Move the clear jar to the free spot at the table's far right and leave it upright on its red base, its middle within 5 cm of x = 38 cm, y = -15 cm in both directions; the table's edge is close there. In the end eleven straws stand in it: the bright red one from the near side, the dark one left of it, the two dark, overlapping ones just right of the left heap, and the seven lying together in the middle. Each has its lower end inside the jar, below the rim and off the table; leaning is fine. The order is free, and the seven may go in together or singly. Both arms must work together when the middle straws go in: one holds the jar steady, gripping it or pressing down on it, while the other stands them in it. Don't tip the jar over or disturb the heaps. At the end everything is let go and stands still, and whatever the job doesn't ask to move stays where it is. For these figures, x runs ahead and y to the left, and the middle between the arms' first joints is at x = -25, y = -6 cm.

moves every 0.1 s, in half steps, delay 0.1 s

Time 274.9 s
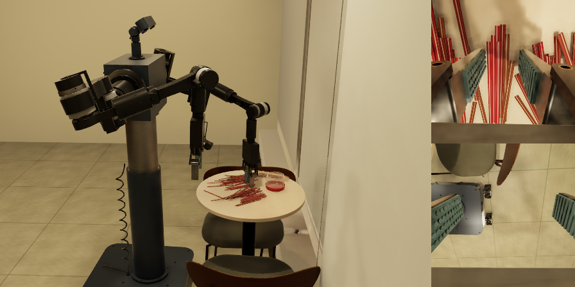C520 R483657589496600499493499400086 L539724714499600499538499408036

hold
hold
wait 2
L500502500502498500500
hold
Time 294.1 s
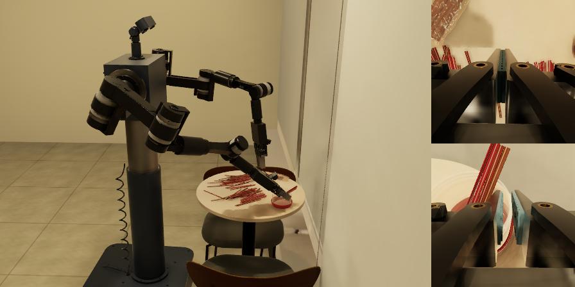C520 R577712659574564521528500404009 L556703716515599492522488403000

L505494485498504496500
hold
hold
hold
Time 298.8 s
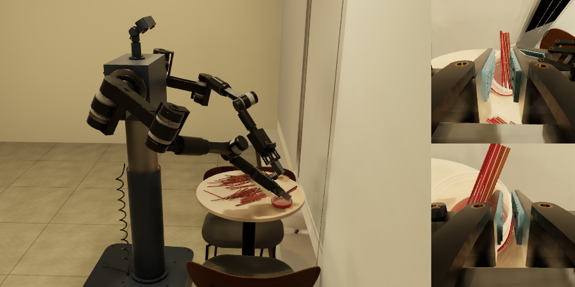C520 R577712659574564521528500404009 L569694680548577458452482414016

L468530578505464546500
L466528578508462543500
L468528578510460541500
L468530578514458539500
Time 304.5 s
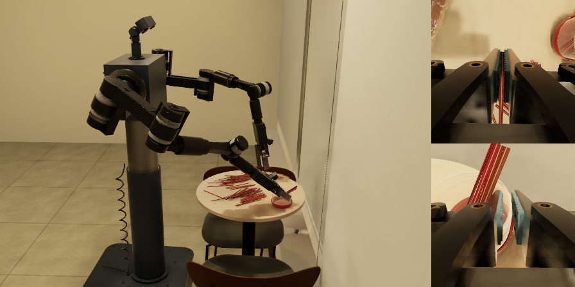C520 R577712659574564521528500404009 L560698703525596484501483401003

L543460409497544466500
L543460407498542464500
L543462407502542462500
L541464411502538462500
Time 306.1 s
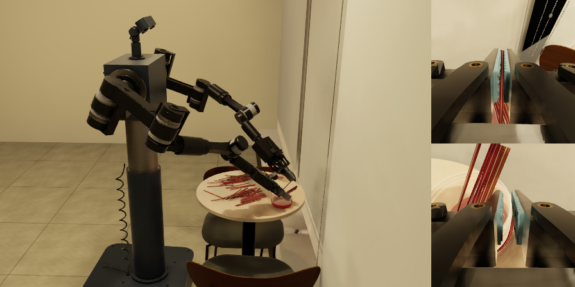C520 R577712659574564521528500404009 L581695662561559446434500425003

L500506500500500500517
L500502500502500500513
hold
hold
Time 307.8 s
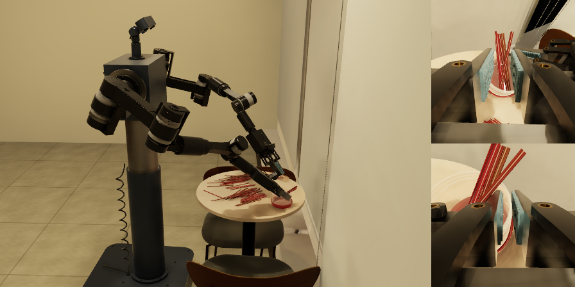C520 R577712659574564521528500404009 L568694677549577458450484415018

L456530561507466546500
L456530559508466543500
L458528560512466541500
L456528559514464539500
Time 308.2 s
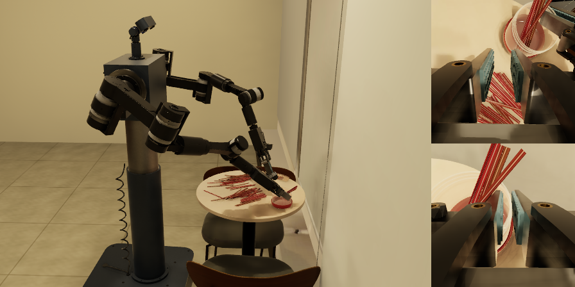C520 R577712659574564521528500404009 L558701691529592475481480404018

L455530557516462537500
L454536559518462534500
L452542561517460532500
L452554561515462525500
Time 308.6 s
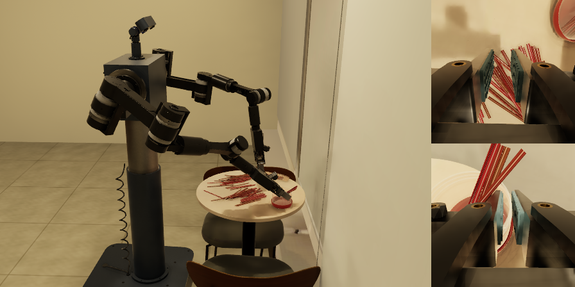C520 R577712659574564521528500404009 L550708705509599493516492402018

L454568561514464519500
L466560544507476511500
L479546526502486504500
L491524513502494502500
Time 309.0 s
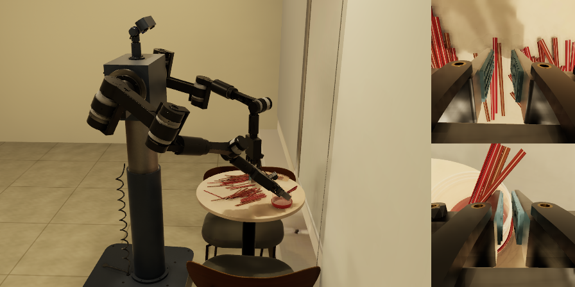C520 R577712659574564521528500404009 L541720714500600499536499407018

L498504504
hold
hold
hold
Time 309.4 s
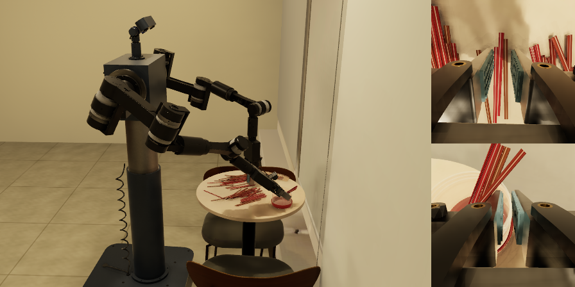C520 R577712659574564521528500404009 L541721714499600500536500407018

hold
L500512502
L498524502
L498520502
L498510500
L500504500
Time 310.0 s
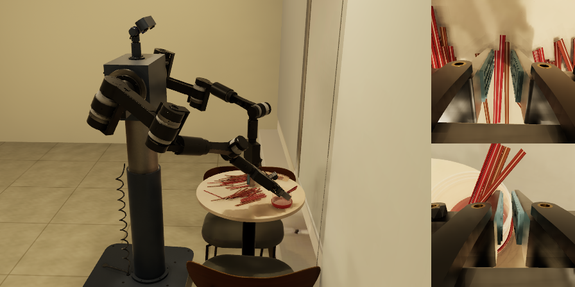C520 R577712659574564521528500404009 L541724715499600500536500407018

L500504500
hold
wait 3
L500500500498500498495
L500498500498500498495
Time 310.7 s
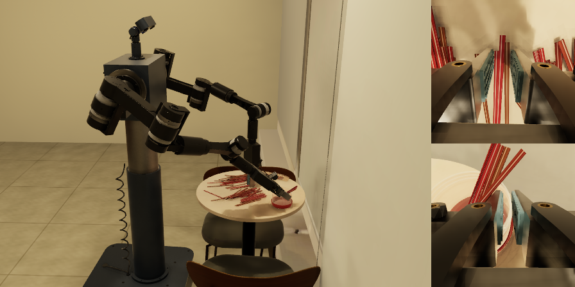C520 R577712659574564521528500404009 L541724714500600500536500407017

L502500502500500500492
L500502500500500500494
L500500498500502500495
L500500500500502500495
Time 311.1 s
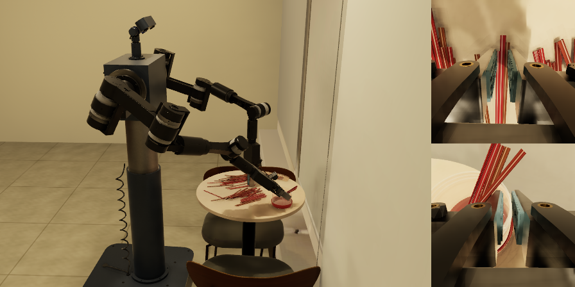C520 R577712659574564521528500404009 L541724715500600500536500407009

L500500500500500500495
L500500500500498500495
L500500500500500500495
L500500502500500500495
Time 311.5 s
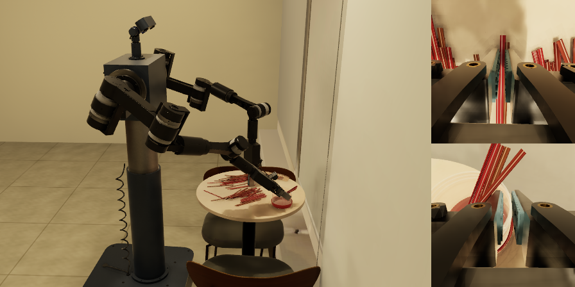C520 R577712659574564521528500404009 L541724714500600500536500407005

L500500500500500500495
L500486500500500500506
L500472500
L498466502
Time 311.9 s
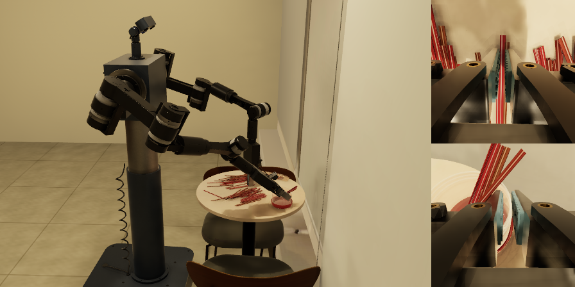C520 R577712659574564521528500404009 L541723715500600500535500406005

L500462502
L502478500
L500494500
hold
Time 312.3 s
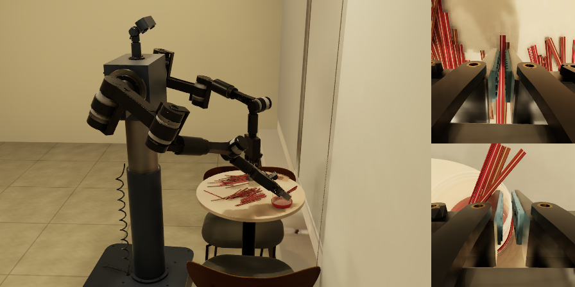C520 R577712659574564521528500404009 L541718715500600500536500407005

hold
hold
hold
hold
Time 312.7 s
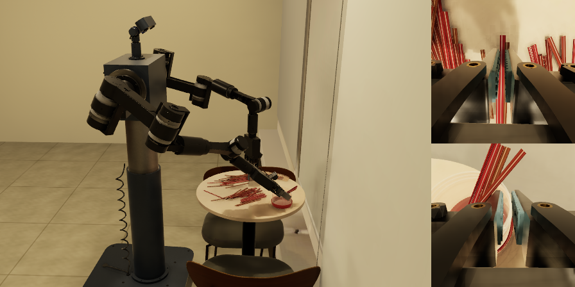C520 R577712659574564521528500404009 L541717715500600500535500407005

hold
hold
L502478498
L504458496498502498500
L523440474493516489500
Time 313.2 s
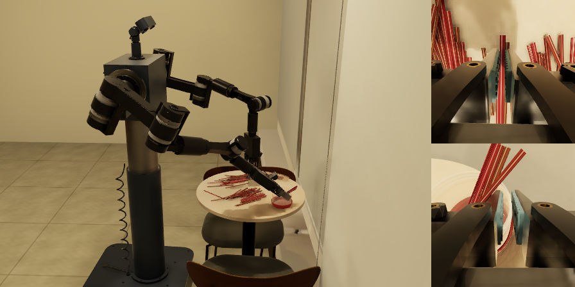C520 R577712659574564521528500404009 L541713714500600500535499406005

L540428454490530481500
L554438434489538473500
L563452423487544467500
L564456421488546465500
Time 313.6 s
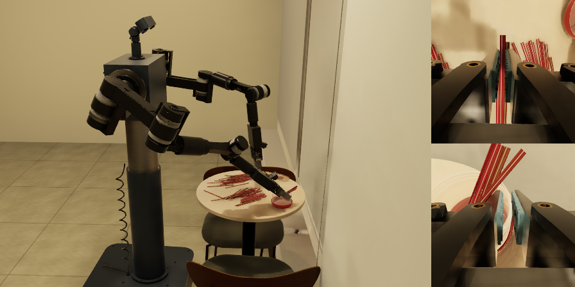C520 R577712659574564521528500404009 L551700700517598488505487401005

L565456423492544463500
L564454421496542460500
L562454419498542460500
L560456420498540460500
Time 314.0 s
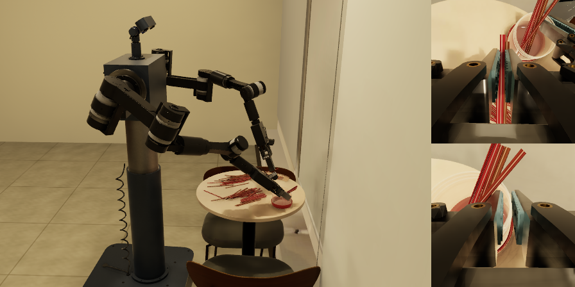C520 R577712659574564521528500404009 L566691683539588474468487406005

L561458424498538458500
L552466433496532460500
L542472440492526465500
L533480448489522471500
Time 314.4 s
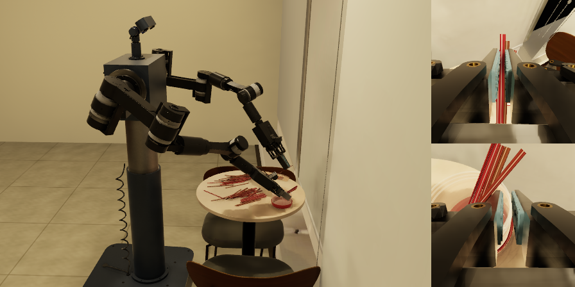C520 R577712659574564521528500404009 L578682667556572459443498418005

L526488459485518475500
L516514474486512481500
L509540485491508487500
L502548496497504492500
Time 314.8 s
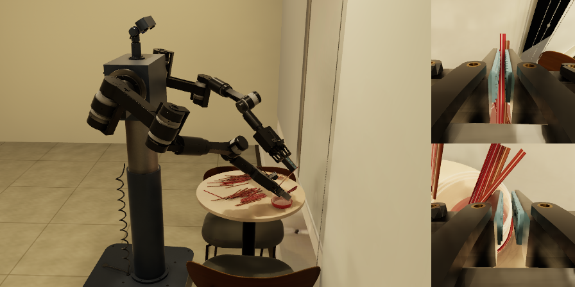C520 R577712659574564521528500404009 L582684661561559447435499424005

L494550503
L492546503
L494542505
L498522502500502500517
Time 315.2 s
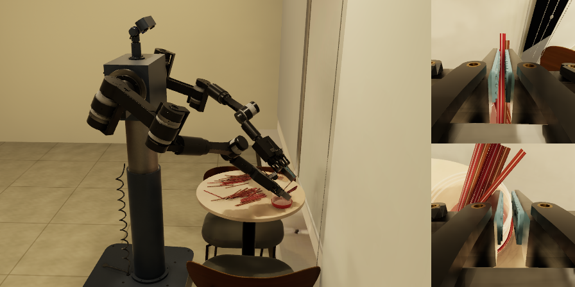C520 R577712659574564521528500404009 L581694662562558447435500424005

L500506500500502500517
L500500500500500500513
hold
hold
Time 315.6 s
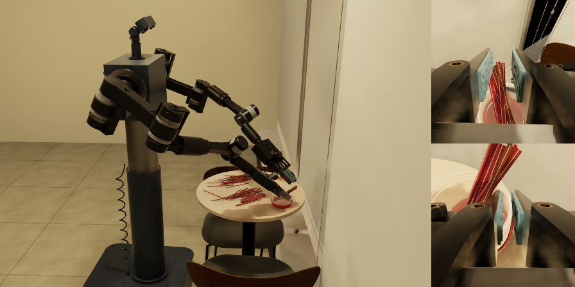C520 R577712659574564521528500404009 L581695662561559447434500425020

hold
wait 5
L489482509
L476464520
L454472541500492516500
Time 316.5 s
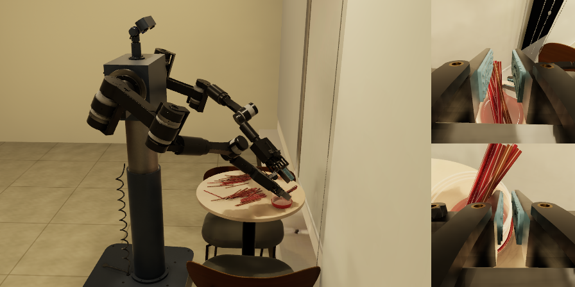C520 R577712659574564521528500404009 L577692663561559446434499425020

L431486553499482534500
L427508556502474542500
L425526554503470546500
L423530554505468548500
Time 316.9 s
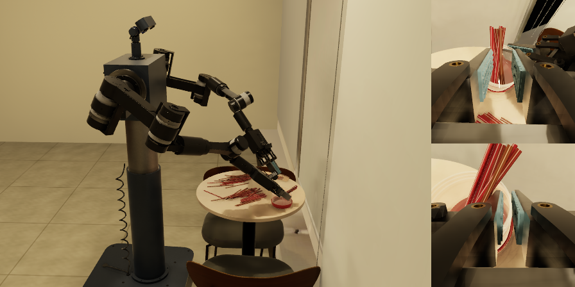C520 R577712659574564521528500404009 L562693676549576458452483414020

L423532554507466548500
L423530552508462543500
L421530550510462541500
L419532550514462541496
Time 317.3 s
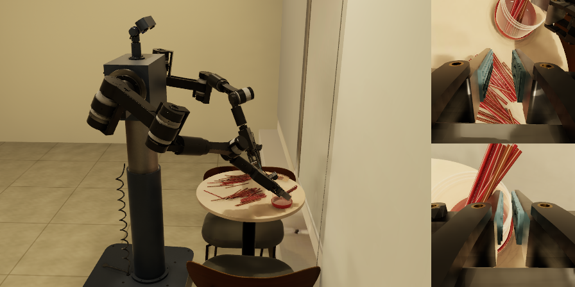C520 R577712659574564521528500404009 L545700688530592474487477404020

L421532552516460539500
L419538552516458535500
L419544552517458532500
L419556550517462524500
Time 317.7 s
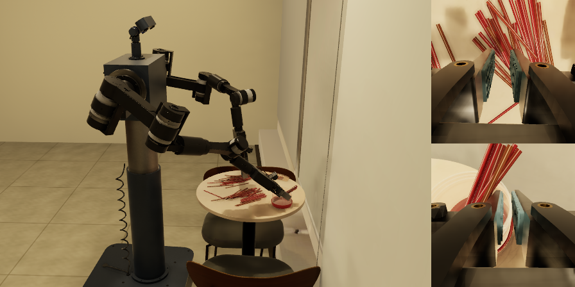C520 R577712659574564521528500404009 L528708700509599493524491403016

L422566548514462519500
L443558536507474511500
L466546523502488504500
L485524512
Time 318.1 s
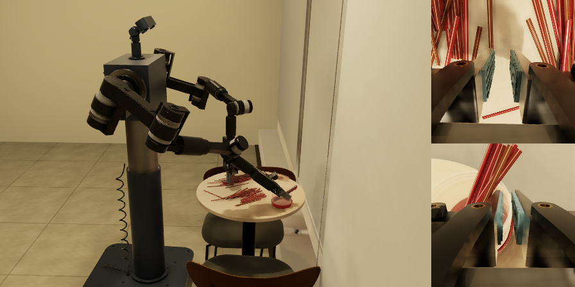C520 R577712659574564521528500404009 L515720707500600500544500410016

L496506504
hold
hold
hold
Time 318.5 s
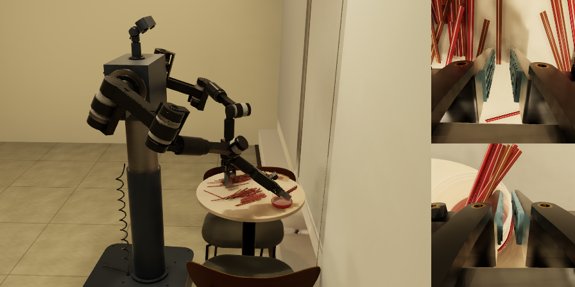C520 R577712659574564521528500404009 L514721708499600500544500410016

hold
L502510500
L502522500
L502518500
L500508500
L500504500
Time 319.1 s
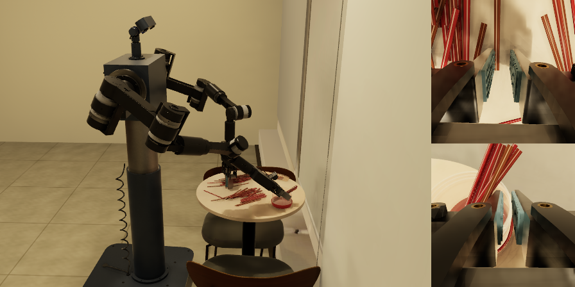C520 R577712659574564521528500404009 L515724708500600500544500410016

L500504500
hold
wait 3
L500500500500500498494
L500500500500500498494
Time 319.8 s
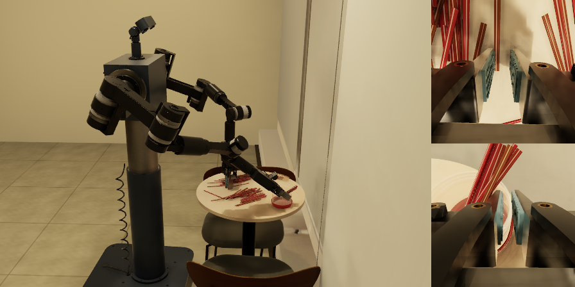C520 R577712659574564521528500404009 L515725708500600500544500410015

L500500500500500500486
L500500500500500500490
hold
hold
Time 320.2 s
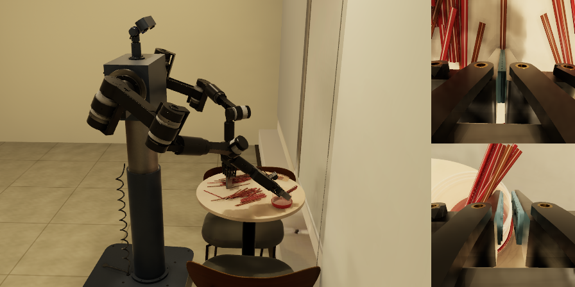C520 R577712659574564521528500404009 L515725708500600500544499410000

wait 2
L498484500
L498468500
L468468501500512500500
L434472501500524500500
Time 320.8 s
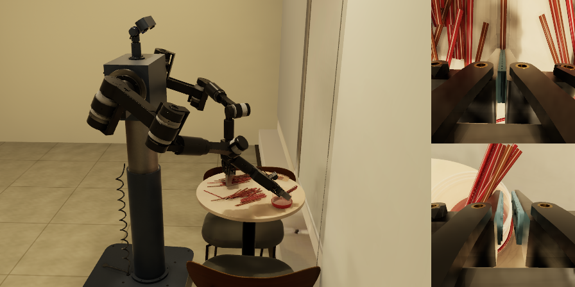C520 R577712659574564521528500404009 L512720708501600500541499409000

L420490502500528500500
L416508502500530500500
L434514503500524500500
L452514501500518500500
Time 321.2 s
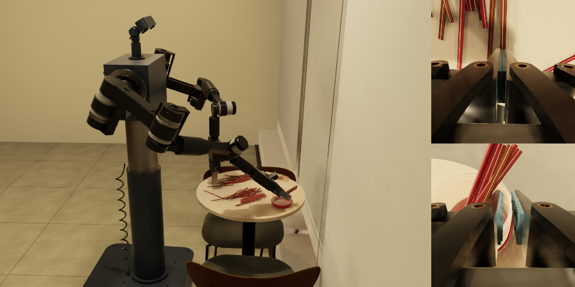C520 R577712659574564521528500404009 L495720708500600499521499402000

L476508500500508500500
L494502501
hold
hold
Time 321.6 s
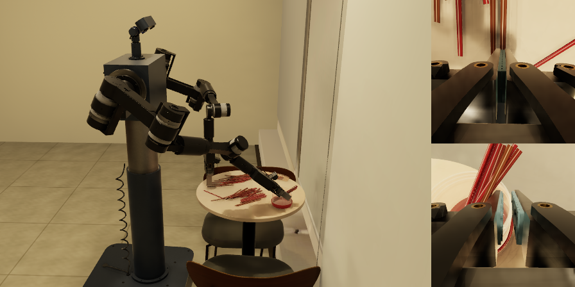C520 R577712659574564521528500404009 L492721708500600500517500402000

hold
L500506500
L500512500
L500512500
L500512500
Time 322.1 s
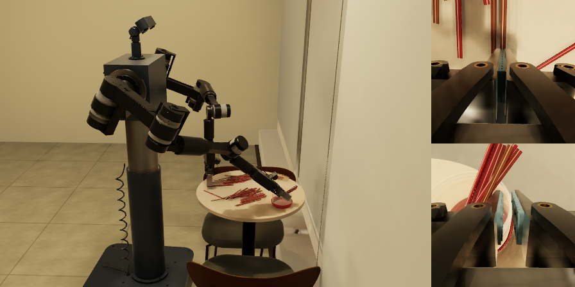C520 R577712659574564521528500404009 L492723709500600500518500402000

L500508500500500500519
L500502500500500500519
L500500500500500500517
hold
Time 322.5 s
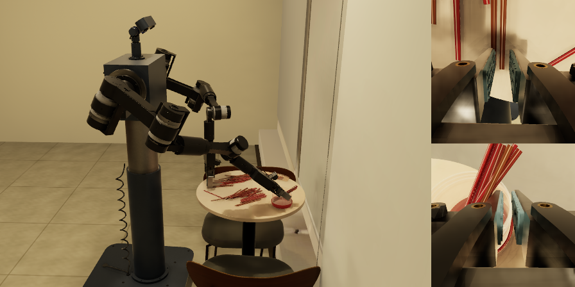C520 R577712659574564521528500404009 L492724709500600500518500402018

hold
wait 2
L513500505
L525498512
L525500512
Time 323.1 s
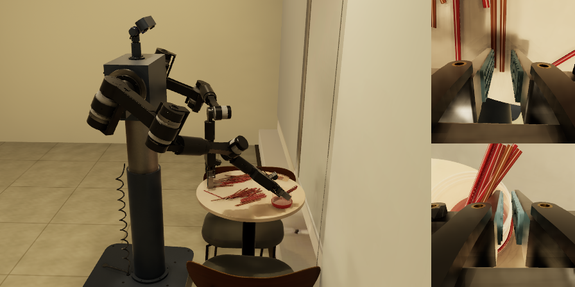C520 R577712659574564521528500404009 L495724710500600500518500402018

L523502510
L513504505
L504506502
L500506502
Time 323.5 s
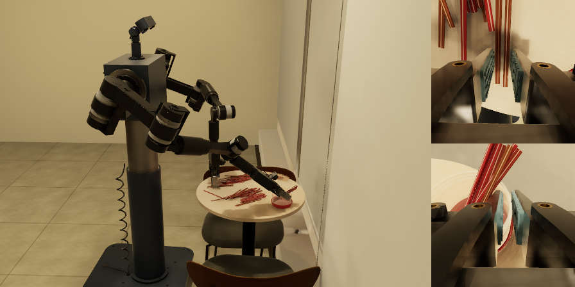C520 R577712659574564521528500404009 L498724711501600500518500402018

hold
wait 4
L500500500500500500495
L500500500500500500495
L500500500500500500492
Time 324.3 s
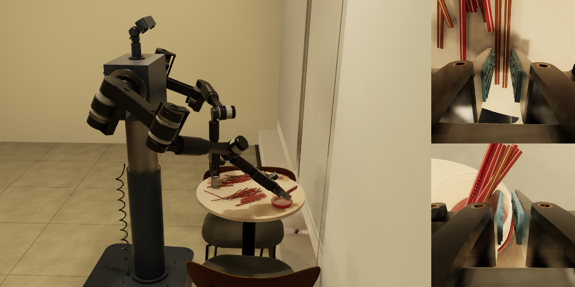C520 R577712659574564521528500404009 L498725711500600499518499402013

L500500500500500500494
L500500500500500500495
L500500500500500500495
hold
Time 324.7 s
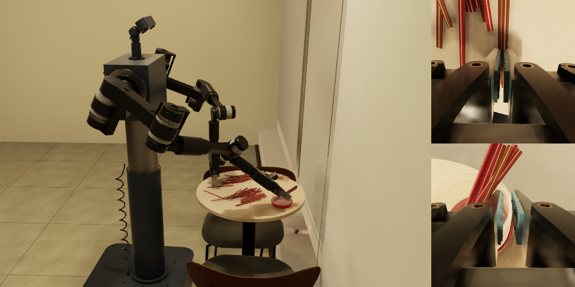C520 R577712659574564521528500404009 L498725711500600499518499402002

hold
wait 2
L500482498500502500506
L500462498500504500500
L496470484500530500500
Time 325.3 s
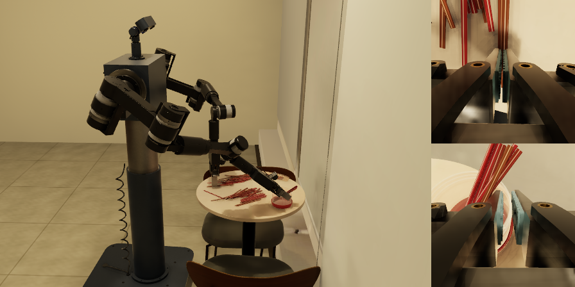C520 R577712659574564521528500404009 L498721711501600500516500401001

L493486471500556500500
L488496461500566500500
L488500459500570500500
L488504459500568500500
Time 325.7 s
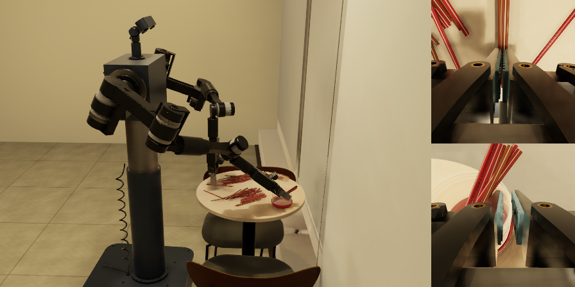C520 R577712659574564521528500404009 L496719703500600500466500406001

L488508461500564500500
L489508473500546500500
L494506480500530500500
L497502490500516500500
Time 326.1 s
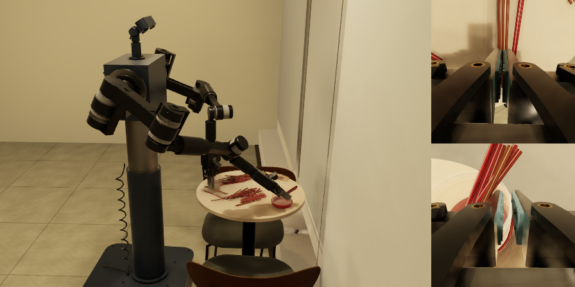C520 R577712659574564521528500404009 L494721697500600500434500425001

hold
hold
hold
L500506502
L498512504
